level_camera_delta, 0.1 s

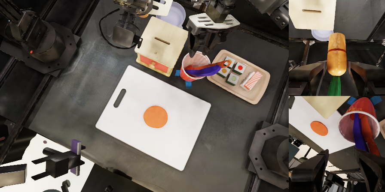R 163 515 234, -23 88 -42, 89 36 28, 45. L 5 423 353, 14 81 57, -94 -6 32, 36. Camera 707, 0 98 19, 100 0 0

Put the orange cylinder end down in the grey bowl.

R513507497507487500499 L511499540484495503464
